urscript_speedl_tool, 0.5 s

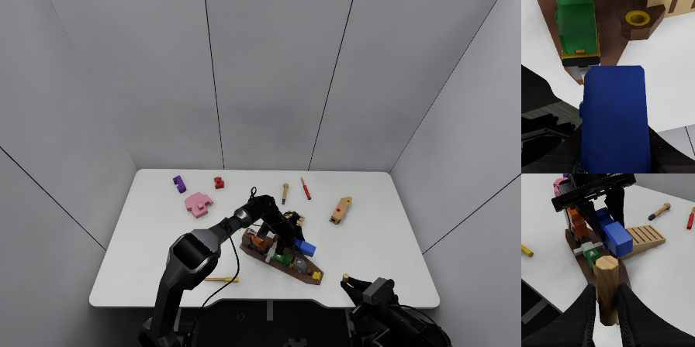R 257 753 234, -55 44 71, 79 1 61, 13. L 148 839 381, 60 77 -22, 45 -9 89, 30. Camera 970, 2 77 63, 100 -2 0

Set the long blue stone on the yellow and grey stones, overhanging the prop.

speedl(in_tool([0.000, 0.000, 0.000, 0.00, 0.00, 0.00]), a=5) # right
rq_move(255) # right
speedl(in_tool([-0.025, -0.031, 0.043, 0.07, -0.15, -0.08]), a=5) # left
rq_move(255) # left
